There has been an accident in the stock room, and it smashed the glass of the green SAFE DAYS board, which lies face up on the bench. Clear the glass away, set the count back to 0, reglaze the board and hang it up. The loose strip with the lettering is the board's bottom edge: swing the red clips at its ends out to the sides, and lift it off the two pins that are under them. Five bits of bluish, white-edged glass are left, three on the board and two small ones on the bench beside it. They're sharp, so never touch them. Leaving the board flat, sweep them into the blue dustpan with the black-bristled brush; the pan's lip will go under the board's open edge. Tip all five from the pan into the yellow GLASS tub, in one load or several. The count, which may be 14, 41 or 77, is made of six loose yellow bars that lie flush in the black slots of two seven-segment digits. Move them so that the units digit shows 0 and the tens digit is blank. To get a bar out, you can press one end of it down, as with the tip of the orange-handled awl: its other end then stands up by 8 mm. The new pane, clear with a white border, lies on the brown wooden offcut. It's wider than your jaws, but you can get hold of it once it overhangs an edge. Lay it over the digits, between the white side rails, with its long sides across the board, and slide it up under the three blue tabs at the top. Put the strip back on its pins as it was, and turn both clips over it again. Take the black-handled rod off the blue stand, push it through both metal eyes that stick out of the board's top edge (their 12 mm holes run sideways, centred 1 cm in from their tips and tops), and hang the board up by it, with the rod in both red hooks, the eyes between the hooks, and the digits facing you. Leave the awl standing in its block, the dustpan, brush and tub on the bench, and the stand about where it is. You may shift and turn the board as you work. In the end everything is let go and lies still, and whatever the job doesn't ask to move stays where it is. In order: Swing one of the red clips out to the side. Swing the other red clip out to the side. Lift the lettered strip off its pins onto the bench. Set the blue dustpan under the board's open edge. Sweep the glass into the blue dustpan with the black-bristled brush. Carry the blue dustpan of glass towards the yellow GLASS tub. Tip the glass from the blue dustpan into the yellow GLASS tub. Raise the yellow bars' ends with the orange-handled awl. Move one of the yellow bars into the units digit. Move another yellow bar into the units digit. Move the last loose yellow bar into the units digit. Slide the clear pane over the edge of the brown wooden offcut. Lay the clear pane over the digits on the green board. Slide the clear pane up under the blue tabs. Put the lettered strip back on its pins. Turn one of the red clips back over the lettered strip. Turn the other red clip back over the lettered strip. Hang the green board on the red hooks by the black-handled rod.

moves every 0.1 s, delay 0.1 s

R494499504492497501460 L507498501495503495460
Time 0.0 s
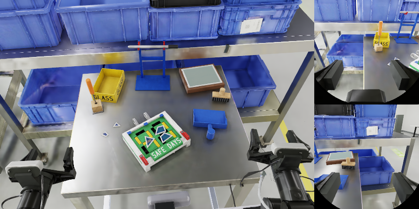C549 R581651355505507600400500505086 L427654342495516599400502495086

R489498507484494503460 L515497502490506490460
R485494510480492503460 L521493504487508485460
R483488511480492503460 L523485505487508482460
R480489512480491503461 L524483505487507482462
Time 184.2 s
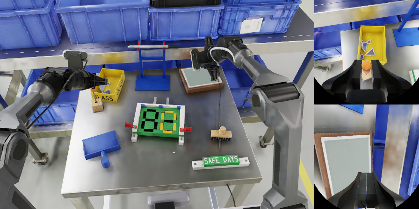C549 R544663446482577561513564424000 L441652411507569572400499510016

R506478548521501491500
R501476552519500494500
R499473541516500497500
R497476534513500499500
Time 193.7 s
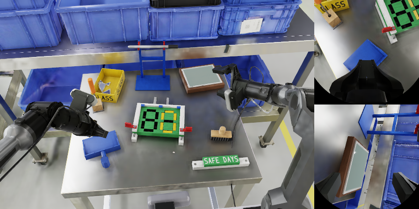C549 R553664421436538567527593473084 L452662365521586546409500542000

R501526503496503503500
R500528505496503503500
R500529506496503503500
R500529505496503503500
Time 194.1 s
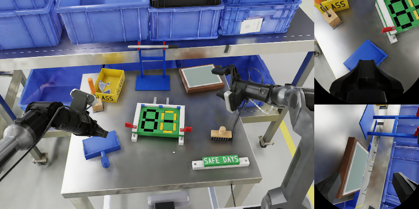C549 R552665421436537567528593476084 L452662365521586546409500542000

R500528506496503503500
R501528507497503503500
R501526506496503503500
R502523505496504503500
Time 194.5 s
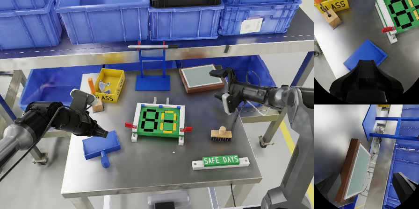C549 R551668422435537566529593478084 L452662365521586546409500542000

R503520505495504503500
R504520504495504503500
R505520504495504504500
R505521504495504504500
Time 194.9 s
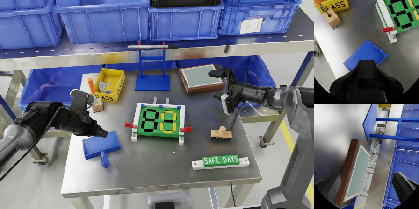C549 R550669422435536566529593478084 L452662365521586546409500542000

R503516503496504503500
R502509501498502501500
R501505500
R501504499
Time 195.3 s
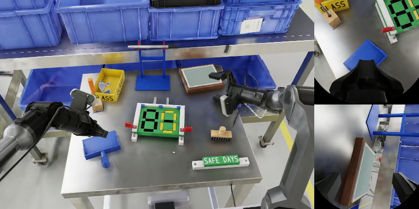C549 R551673424436537567526593475084 L452662365521586546409500542000

R500503498
R500502499
hold
hold
